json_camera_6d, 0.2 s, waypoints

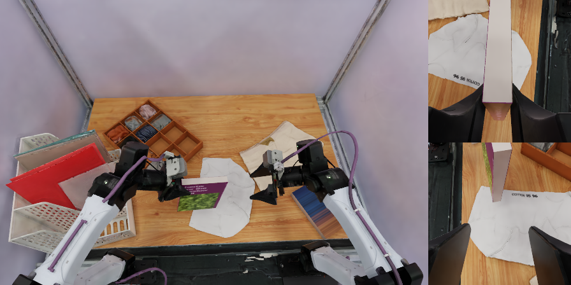R 120 134 787, -94 15 30, 4 -82 57, 69. L -81 137 771, 88 13 45, 17 81 -57, 20. Camera 979, 2 -52 -85
{"right": {"position": [0.120, 0.134, 0.787], "rotation": [-0.330, -0.546, -0.771, 0.043, -0.824, 0.565], "gripper": 0.069}, "left": {"position": [-0.081, 0.137, 0.771], "rotation": [0.436, -0.578, -0.689, 0.169, 0.805, -0.568], "gripper": 0.020}}

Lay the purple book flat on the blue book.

{"right": {"position": [0.094, 0.127, 0.774], "rotation": [-0.196, -0.509, -0.838, -0.078, -0.844, 0.530], "gripper": 0.070}, "left": {"position": [-0.065, 0.121, 0.741], "rotation": [0.333, -0.531, -0.779, 0.094, 0.841, -0.533], "gripper": 0.000}}
